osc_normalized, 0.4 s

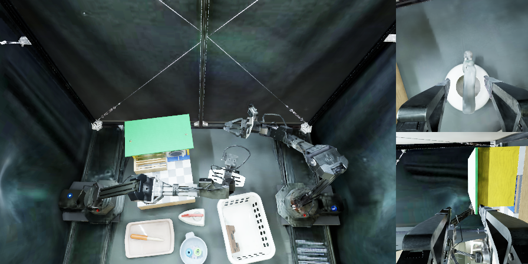R 307 -116 245, 13 99 1, 0 1 -100, 36. L 125 -119 160, 64 -14 -75, -21 -98 0, 45. Camera -218 11 1244, 44 0 -90, 2 -100 0

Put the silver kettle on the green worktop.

[0.000, 0.000, 0.000, -0.001, -0.004, -0.001, -0.21, -0.006, -0.011, -0.036, 0.000, -0.008, -0.007, -0.47]
